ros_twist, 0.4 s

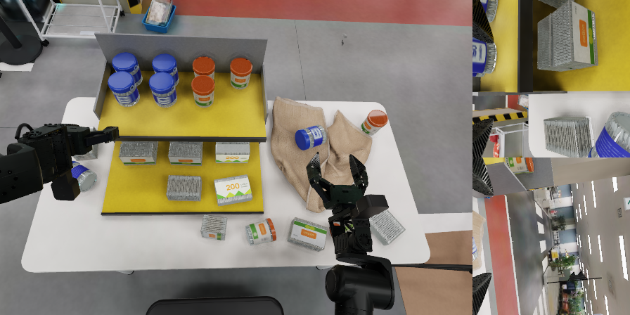R 503 -311 210, 100 0 0, 0 -99 -15, 95. L 586 330 178, 73 -8 -68, 7 100 -4, 92. Camera 149 -2 866, 44 -6 -89, -2 -100 6

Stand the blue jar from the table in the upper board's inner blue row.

right_twist: {linear: {x: 0.000, y: 0.000, z: 0.000}, angular: {x: 0.00, y: 0.00, z: 0.00}}
right_gripper: {position: 0.095}
left_twist: {linear: {x: -0.087, y: 0.085, z: -0.087}, angular: {x: -0.02, y: 0.00, z: -0.35}}
left_gripper: {position: 0.093}
